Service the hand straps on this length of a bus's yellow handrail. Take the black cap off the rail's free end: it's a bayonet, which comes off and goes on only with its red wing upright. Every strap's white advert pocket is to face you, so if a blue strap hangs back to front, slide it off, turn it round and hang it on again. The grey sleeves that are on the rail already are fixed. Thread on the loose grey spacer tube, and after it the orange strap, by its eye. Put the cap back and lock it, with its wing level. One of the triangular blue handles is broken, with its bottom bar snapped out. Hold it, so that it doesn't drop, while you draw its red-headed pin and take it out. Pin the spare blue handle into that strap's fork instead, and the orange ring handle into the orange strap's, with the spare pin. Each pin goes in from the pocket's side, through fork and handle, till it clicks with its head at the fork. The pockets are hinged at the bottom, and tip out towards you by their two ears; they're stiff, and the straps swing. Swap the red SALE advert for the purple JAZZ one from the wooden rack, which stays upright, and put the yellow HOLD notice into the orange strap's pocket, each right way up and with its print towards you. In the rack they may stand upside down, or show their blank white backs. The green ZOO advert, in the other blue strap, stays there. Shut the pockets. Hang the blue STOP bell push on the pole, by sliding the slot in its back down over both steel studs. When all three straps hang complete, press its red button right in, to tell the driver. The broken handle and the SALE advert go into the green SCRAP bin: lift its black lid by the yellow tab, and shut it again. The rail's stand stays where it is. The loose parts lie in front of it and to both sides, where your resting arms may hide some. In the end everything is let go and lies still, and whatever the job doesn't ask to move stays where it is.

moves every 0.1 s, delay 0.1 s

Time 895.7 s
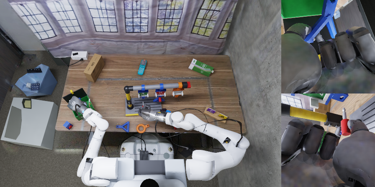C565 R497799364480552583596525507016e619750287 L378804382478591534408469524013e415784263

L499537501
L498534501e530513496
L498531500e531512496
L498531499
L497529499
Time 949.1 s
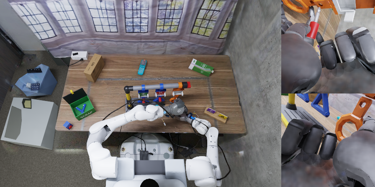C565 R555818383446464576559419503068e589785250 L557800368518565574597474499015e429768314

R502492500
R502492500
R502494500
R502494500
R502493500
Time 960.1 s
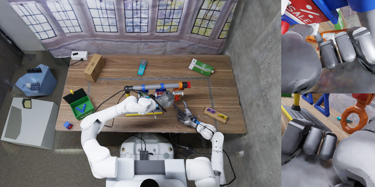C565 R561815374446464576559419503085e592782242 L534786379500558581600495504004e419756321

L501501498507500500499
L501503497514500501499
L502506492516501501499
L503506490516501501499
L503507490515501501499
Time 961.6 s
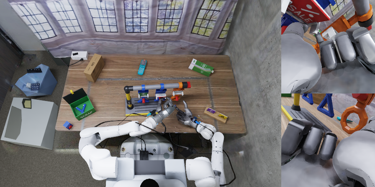C565 R561815374446464576559419503085e592782242 L534790377499500600600496501023e414768306

hold
hold
L500500493
L500500486
L501500483
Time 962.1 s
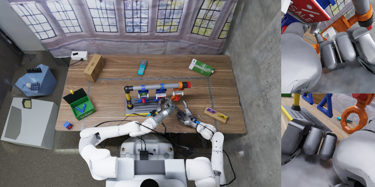C565 R561815374446464576559419503085e592782242 L534789375498500600600496502023e414768306

L500502485
L500501489
L500501490
L500501491
L500501491
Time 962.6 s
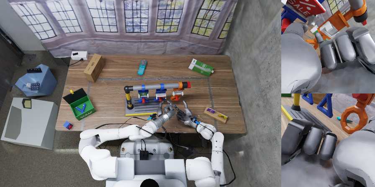C565 R561815374446464576559419503085e592782242 L535790370499500600600496501023e414769304

L499501492
L499501494
L499501497
hold
hold
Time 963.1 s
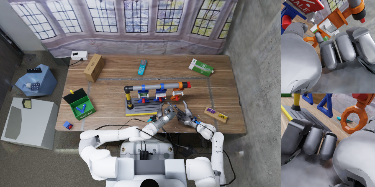C565 R561815374446464576559419503085e592782242 L534790367499500600600496501023e416770304

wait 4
L504494496494496501500
L507488492488493503500
L509473494486494500522
L502469500486495497522
L492471507486497496531
L487474510485499495523
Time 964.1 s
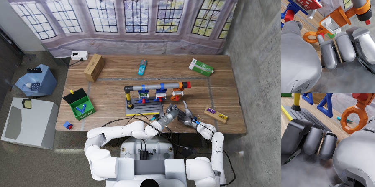C565 R561815374446464576559419503085e592782242 L535785362491528595600501509055e423771308

L478470517491502498517
L473467520496505500508
L481477516499503500500
L492487511
L500497501
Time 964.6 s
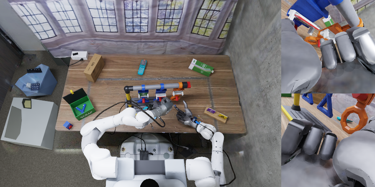C565 R561815374446464576559419503085e592782242 L527775368496538592600501505070e418764313

hold
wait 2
L499502507
L499505513
L497506518501499500500
L498506517
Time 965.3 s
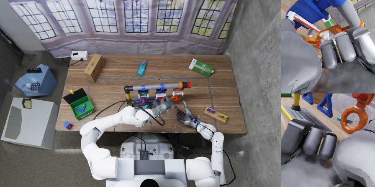C565 R561815374446464576559419503085e592782242 L527776372496538593600500504070e417763313

L498507515501500500500
L498507515
L499505509500500500460
L500502504500500500460
L500500500500500500460
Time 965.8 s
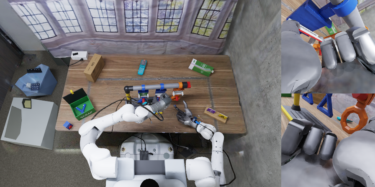C565 R561815374446464576559419503085e592782242 L526779377496537593600500504053e416763313

L500500500500500500460
L500500500500500500460
L501495496
L501489492
L502485489
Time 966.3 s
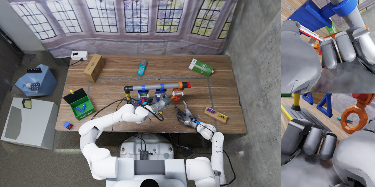C565 R561815374446464576559419503085e592782242 L526778375496538593600501504053e416762314

L502482490
L502481490
L502483490
L502489494
L501494498
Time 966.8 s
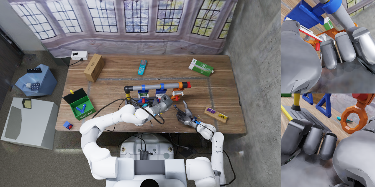C565 R561815374446464576559419503085e592782242 L527771371496537593600501504053e417761315

L500498500
hold
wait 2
R508499497502499492496 L492495496494502497490
R516498495505498485500 L483491492487503493490
R521494496506497482494 L469488496486501492490
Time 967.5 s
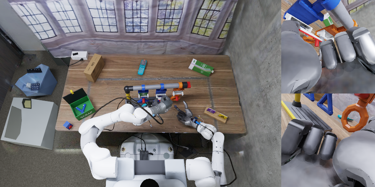C565 R563816373443467575552415502084e593781241 L526771368501544590600498500053e415760315

R519495496506497482500 L463490496486501493490
R512495498505499489500 L473495498491500496490
R509497499504499491496 L472500502494498498490
R510500499503499489495 L469506495492499499490
R514499500504499488500 L462507496492498500490
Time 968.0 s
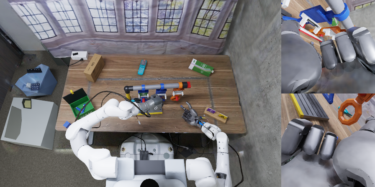C565 R572815372433478571527404496074e598777238 L510768364507562578599489499053e399752307

R513498500504499488500 L462509498494496501490
R513499500504499488500 L462513501495495502490
R513499501504499488500 L464514500495496503490
R508499500503499493500 L477509500497497502490
R507497500503498493491 L476509502499496503490
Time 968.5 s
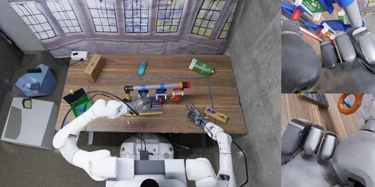C565 R578816372429487569509401491074e601774236 L495773363501568573600492505053e388746298

R510498500503498489491 L471511502498496504490
R512498500504498487500 L464513503498495505490
R506498500503498493500 L477508502499497503490
R505498499502498493500 L477509501499497504490e495497488
R509498499503498490500 L471511501498497505490e494496486
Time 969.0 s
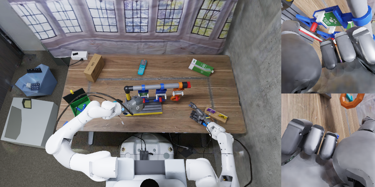C565 R583816372425497566492401487064e605771234 L482778364493570571599499511053e383741290

R511497499504497488500 L463514502498496506490
R506497499503498493500 L476508502499497504490
R505497499502497493491 L476509500498497504490
R507498499503496490491 L470511500497497505490e498502489
R511497499504496488500 L462513501496496506490e498503488
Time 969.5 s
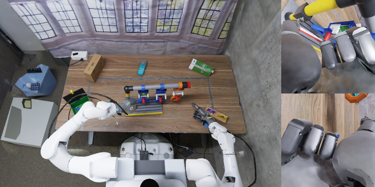C565 R587815371422506563478404482057e607768233 L469782365484571569599507515053e380738285

R505498499502498493500 L478507501498497503490
R505498498502498493500 L477507503498496502490
R508498499503497490500 L470510504498495502490
R511498498503496488500 L462512507497493504490e499502489
R505498499502497493500 L477508503498495502490e501506495
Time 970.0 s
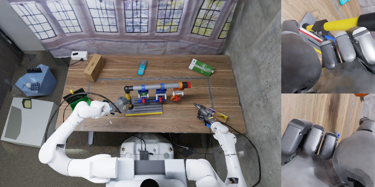C565 R593815371422519559460412476055e610764232 L452788367473572564596515523053e379738280

R505498499502497493491 L480506506499494500490
R508499499502497490491 L472508509499492500490
R510498499503496488500 L464510513498490500490
R505498499502497493500 L478506507498494500490
R505499499502497493500 L477506507499494500490
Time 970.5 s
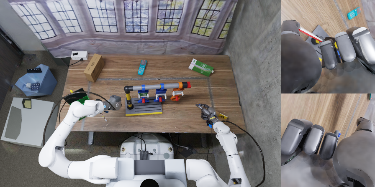C565 R597815370423529556448419471046e613760231 L441791371466573559593516533053e379739276

R508499499502496490500 L471508508499492499490
R509498499502495489500 L463510510499489499490
R505498499501497493500 L478506506499493499490
R505499499502497493491 L478505505499493499490
R507499499502495490491 L471506505500492498490
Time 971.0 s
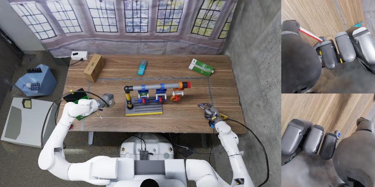C565 R601814370425539553439428466043e616756231 L429794374460574554589516544053e378740274

R508499498502494489500 L462508506500490498490
R506500499501497493500 L476506503499493499490
R506501498500497493500 L477505503499493499490
R508501498501495490500 L471505503500492498490
R509499499502494489500 L462507504500489497490
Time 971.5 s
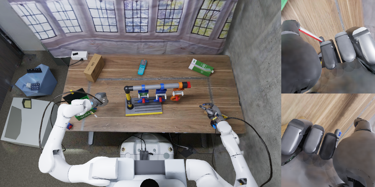C565 R605814369428550548431440459037e618753231 L415796377455575548582514555053e379742270

R506501498501497493500 L476505502500493498490
R507501498500497493491 L476504502500493498490e499498492
R508500498501496490491 L471505502501491497490e499499490
R510498499502494489500 L461506503501488497490
R506500498501496493500 L475505501501492498490
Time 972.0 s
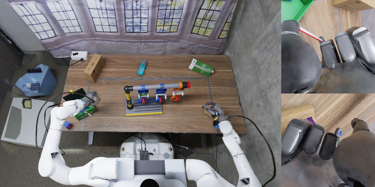C565 R609814369434561544425453453028e620748231 L401798379451577542574511567053e379744266

R507501498500497493500 L475504501502492498490
R509501499501496490500 L470505501502490496490
R511499500502494489500 L462506501502488496490
R507500499500496493500 L476503500502493497490e500500493
R507501498500497493500 L476503498502493497490e500500491
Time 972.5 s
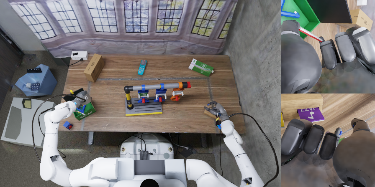C565 R614814368442571540423467446028e622744231 L385800380449578536562504578053e380747262

R508500499501495490500 L469504497502491497490
R509499499501494489500 L462505497503489496490
R507500499500497493500 L476504497502493497490
R509501499500495491500 L489502498501496499490
R512502499500492486500
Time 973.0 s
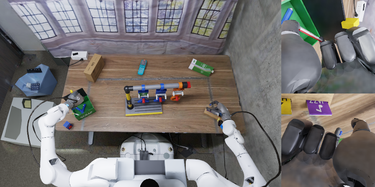C565 R618814368451580536423480439028e624740232 L374802379448579533552499585053e380748259

R514502498499490483500
R513504497498490483500
R512506496498491485500
R510507496498492487500
R508506496498493490500
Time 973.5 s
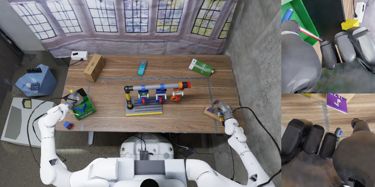C565 R624816367471592527432500427027e626735235 L374802379448579533552499586053e380749259

R506505497498494492500
R506505497498495493500
R506505497498496493500
R506504497498496493500
R505503497498496495500e499503499
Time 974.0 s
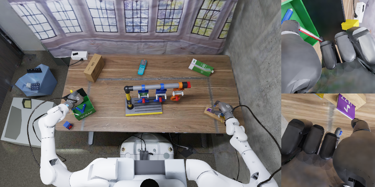C565 R627818365481596522439506421027e627733236 L374802379448579532552499586053e380749259

R502502498499498497500e498505497
hold
hold
hold
hold
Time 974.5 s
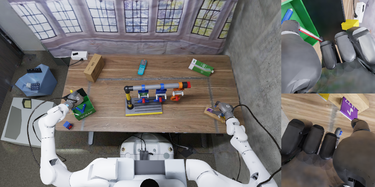C565 R628819365483596521440507420027e627733236 L374802379448579532552499586053e380749259

hold
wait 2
L499514502
L498527504
L498536502
L499535502
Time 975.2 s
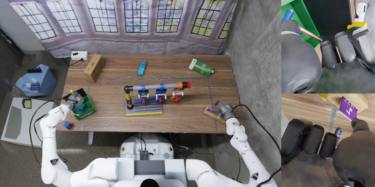C565 R628819365483596521440507420027e627733236 L372810381448579533552499586053e381751259

L499532502500501499490
L501530502
L500529501
L500528501
L500517500499500500516
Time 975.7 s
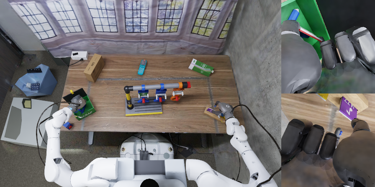C565 R628819365483596521440507420027e627733236 L372822382448579534552498585053e383754261

L501507499499500500516
L501504499499500500515
L501503499
L500502499
hold
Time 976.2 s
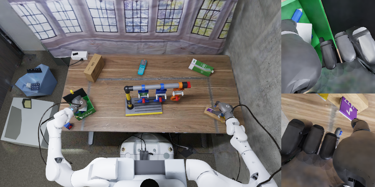C565 R628819365483596521440507420027e627733236 L372825382448579533552498585063e383754261

hold
L501476498
L502452497
L500435498
L501435494e490478490
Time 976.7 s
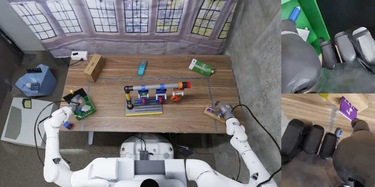C565 R628819365483596521440507420027e627733236 L373815380449580532552499585063e382752260

L500462495e493484492
L497486499
L498501498
hold
hold
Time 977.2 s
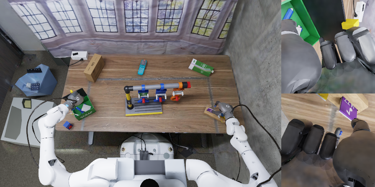C565 R628819365483596521440507420027e627733236 L374802379449579533552498585063e380747258

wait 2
L509480505503496497500
L519461510506492493500
L517453515509489492500
L508457516508487492500
L500467515506486491495
L494473516506486491495
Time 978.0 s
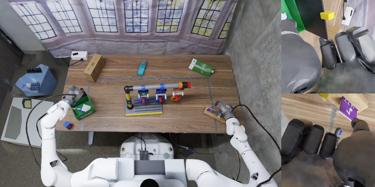C565 R628819365483596521440507420027e627733236 L379784384454583531533484593063e381751258

L489480513504485490500
L489484511503485489500
L487487508502485490500
L485490506501485490500
L485493504500485489494
